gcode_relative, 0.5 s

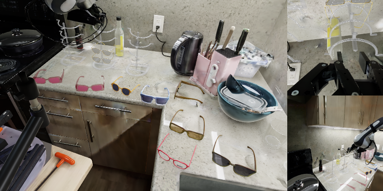R 736 -67 284, 66 4 -75, 0 100 4, 34. Camera -165 -603 613, 75 22 -63, 32 -95 5

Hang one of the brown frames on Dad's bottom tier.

G91 G1 X-19.3 Y-55.1 Z-18.6 A12.0 B3.4 C-15.0 S33.7
